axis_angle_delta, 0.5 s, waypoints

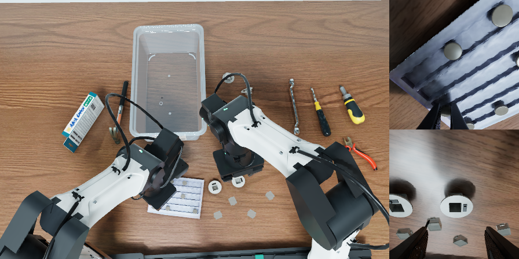R 220 -75 55, -25 -9 -96, 29 -96 1, 48. L 183 130 26, -3 2 -100, -68 -73 1, 10. Camera 24 4 926, 34 3 -94, 0 -100 -3

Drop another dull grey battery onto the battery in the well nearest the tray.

right position: 10.7 -1.0 5.0; rotation: 0.38 -0.82 0.42 12.2; gripper: 4.9
left position: 1.4 -5.9 4.2; rotation: -0.47 -0.72 0.51 3.0; gripper: 0.7
